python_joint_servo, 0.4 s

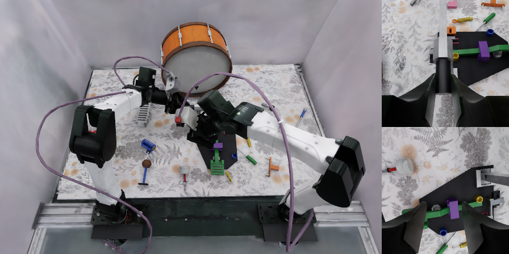R joints 50 90 76 -40 -13 -29, 236 4 172, 20 57 -80, 98 -17 13, 49. L joints -15 111 78 -18 71 49, 383 50 154, -4 -97 -25, -100 4 -2, 20. Camera -126 23 853, 51 2 -86, 0 -100 -2
right.servo_j([0.865, 1.562, 1.319, -0.704, -0.229, -0.504])
right.gripper.move(0.049)
left.servo_j([-0.259, 1.935, 1.362, -0.313, 1.240, 0.859])
left.gripper.move(0.020)

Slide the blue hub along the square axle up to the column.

right.servo_j([1.093, 1.632, 1.284, -0.529, 0.142, -0.263])
left.gripper.move(0.011)
